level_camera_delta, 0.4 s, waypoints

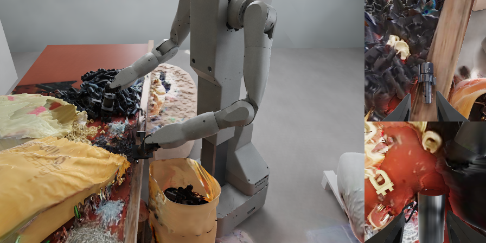R -468 1151 1727, -30 95 -1, -6 0 100, 46. L -229 1132 1339, -40 78 48, 91 26 33, 29. Base. Camera 1189, 0 56 83, 100 0 0

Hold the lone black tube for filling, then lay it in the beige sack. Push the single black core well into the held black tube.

R496515501501499501499 L498527500500500501499 B499500499
